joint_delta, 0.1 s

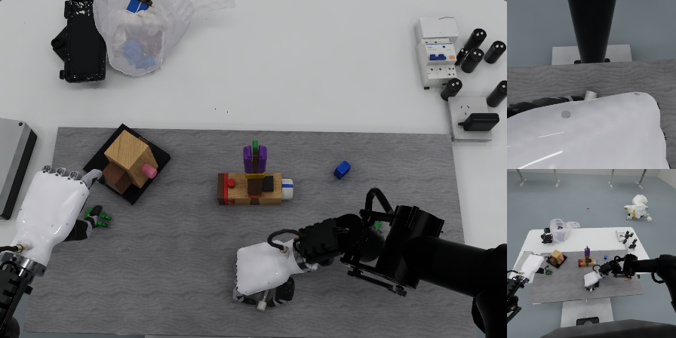R joints 74 -10 -32 66 -96 -9 33, 256 -8 38, -64 4 -77, 5 100 0, 19, tips -56 115 184, -63 161 203, -63 120 151, -83 124 141, -103 129 132. L joints -6 52 -45 -105 126 24 20, 400 254 197, 40 -49 -77, 82 -18 54, 35, tips 36 111 188, 38 181 198, 43 127 147, 64 131 139, 85 135 132. Camera 150 3 977, 36 1 -93, 2 -100 0

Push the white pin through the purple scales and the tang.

R497503499496498497502496m500500500 L500500500500500500500503t500501500i500499500m500500500
